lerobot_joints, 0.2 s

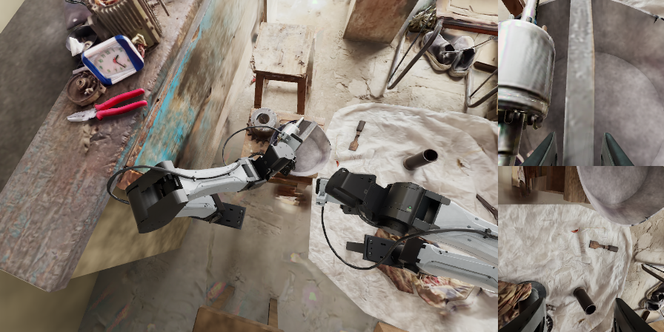R joints 71 75 65 -67 24 -30, 146 -87 183, 45 8 -89, 88 12 45, 47. L joints -49 76 27 6 -16 -14, 256 89 83, 67 -35 -65, -46 -89 0, 30. Camera -24 87 797, 27 17 -95, 22 -97 -11
{"right_j1.pos": 71.3, "right_j2.pos": 75.3, "right_j3.pos": 65.5, "right_j4.pos": -66.7, "right_j5.pos": 23.6, "right_j6.pos": -29.6, "right_grip.pos": 48, "left_j1.pos": -48.6, "left_j2.pos": 76.0, "left_j3.pos": 27.0, "left_j4.pos": 6.3, "left_j5.pos": -15.7, "left_j6.pos": -14.2, "left_grip.pos": 31}

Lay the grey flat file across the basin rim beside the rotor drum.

{"right_j1.pos": 71.3, "right_j2.pos": 75.3, "right_j3.pos": 65.5, "right_j4.pos": -66.7, "right_j5.pos": 23.6, "right_j6.pos": -29.6, "right_grip.pos": 49, "left_j1.pos": -48.5, "left_j2.pos": 74.5, "left_j3.pos": 28.6, "left_j4.pos": 1.8, "left_j5.pos": -15.3, "left_j6.pos": -14.1, "left_grip.pos": 30}
